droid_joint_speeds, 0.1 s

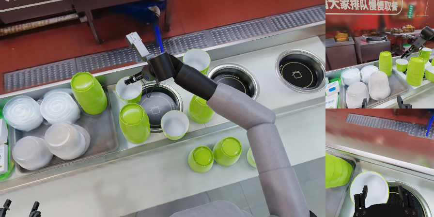R joints 87 10 -74 -54 131 53 -53, 633 24 223, 44 27 -85, 25 -95 -17, 70. L joints 57 29 -91 -126 -60 39 -60, 261 426 354, 89 -36 -27, -38 -93 0, 70. Camera 121 76 1047, 39 -12 -91, -30 -96 0

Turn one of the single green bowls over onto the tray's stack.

[-0.06, 0.05, -0.03, -0.01, -0.12, -0.01, 0.12, 0.16, 0.00, 0.00, 0.00, 0.00, 0.00, 0.00, 0.00, 0.00]
